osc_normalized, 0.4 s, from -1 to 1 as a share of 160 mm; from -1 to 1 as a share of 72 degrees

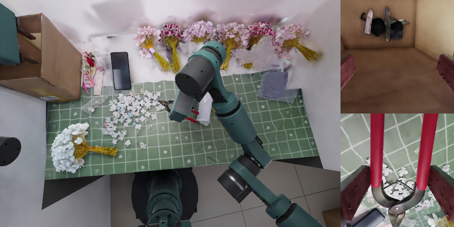R 411 -69 138, -11 19 -98, -92 36 18, 50. L 626 401 207, 20 1 -98, 98 3 20, 74. Camera 287 -20 661, 19 -5 -98, -8 -100 4

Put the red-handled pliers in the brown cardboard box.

[0.236, 0.153, 0.273, 0.077, 0.239, -0.438, -0.04, -0.136, -0.192, 0.418, -0.064, 0.028, -0.031, -0.73]
